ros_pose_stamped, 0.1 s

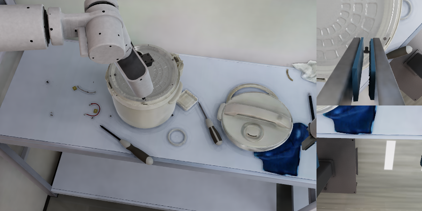R 417 -412 211, 3 2 -100, 3 -100 -2, 94. L 499 63 234, 11 -13 -99, -77 -64 0, 5. Camera 65 -57 983, 46 7 -88, 16 -99 0
right_pose: {position: {x: 0.4174, y: -0.4117, z: 0.2114}, orientation: {x: -1.000, y: -0.013, z: -0.014, w: 0.011}}
right_gripper: {position: 0.0940}
left_pose: {position: {x: 0.4993, y: 0.0629, z: 0.2342}, orientation: {x: 0.903, y: -0.421, z: 0.079, w: 0.035}}
left_gripper: {position: 0.0053}

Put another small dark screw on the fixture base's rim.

right_pose: {position: {x: 0.4182, y: -0.4103, z: 0.2133}, orientation: {x: -1.000, y: -0.013, z: -0.015, w: 0.011}}
left_pose: {position: {x: 0.5000, y: 0.0646, z: 0.2325}, orientation: {x: 0.903, y: -0.421, z: 0.080, w: 0.033}}
left_gripper: {position: 0.0000}
